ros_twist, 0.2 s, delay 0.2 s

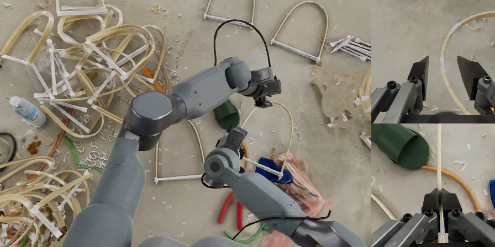R 454 44 122, 47 -6 -88, -12 -99 0, 4. L 638 -25 136, 23 -48 -85, -90 -43 0, 35. Camera 92 79 1454, 26 10 -96, 36 -93 0

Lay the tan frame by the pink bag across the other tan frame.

right_twist: {linear: {x: 0.000, y: 0.000, z: 0.000}, angular: {x: 0.00, y: 0.00, z: 0.00}}
right_gripper: {position: 0.000}
left_twist: {linear: {x: 0.004, y: -0.012, z: -0.015}, angular: {x: 0.00, y: 0.00, z: 0.00}}
left_gripper: {position: 0.029}
